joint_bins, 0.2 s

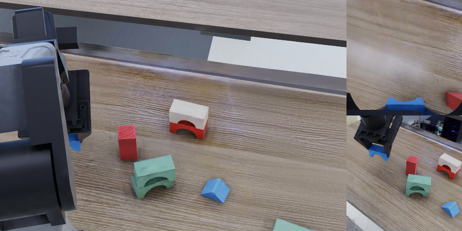R joints 22 80 44 -26 2 5, 259 106 60, 44 14 -88, 29 -96 -1, 56. Camera -249 -186 764, 64 13 -76, 20 -98 0

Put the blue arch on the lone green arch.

90 104 136 98 114 100 156
